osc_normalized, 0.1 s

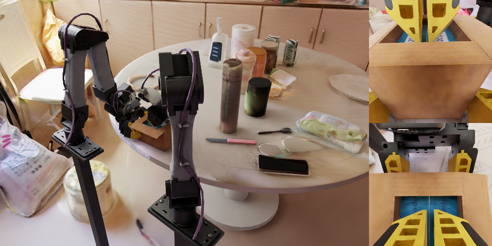R 205 64 83, -5 56 -82, 100 10 1, 3. L 199 104 33, 10 -97 -20, -100 -10 1, 72. Camera -427 -637 730, 61 54 -57, 66 -75 0

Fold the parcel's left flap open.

[-0.004, 0.039, -0.006, 0.003, -0.001, -0.015, 0.95, 0.000, 0.000, 0.000, 0.003, -0.005, -0.001, -0.21]
